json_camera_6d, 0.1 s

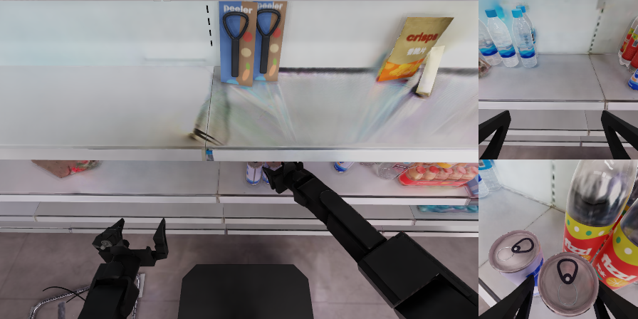R 109 19 695, -48 -41 78, 84 -47 27, 59. L -239 158 524, -1 -63 78, 100 0 1, 99. Base. Camera 717, 0 -51 -86
{"right": {"position": [0.109, 0.019, 0.695], "rotation": [-0.258, -0.783, -0.566, 0.840, -0.471, 0.269], "gripper": 0.059}, "left": {"position": [-0.239, 0.158, 0.524], "rotation": [0.003, -0.776, -0.630, 1.000, -0.001, 0.007], "gripper": 0.099}, "base": [0.000, 0.000, 0.000]}

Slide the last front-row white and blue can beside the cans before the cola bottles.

{"right": {"position": [0.112, 0.027, 0.689], "rotation": [-0.259, -0.779, -0.571, 0.837, -0.477, 0.270], "gripper": 0.066}, "left": {"position": [-0.239, 0.158, 0.524], "rotation": [0.005, -0.777, -0.629, 1.000, 0.000, 0.008], "gripper": 0.099}, "base": [0.000, 0.000, 0.000]}
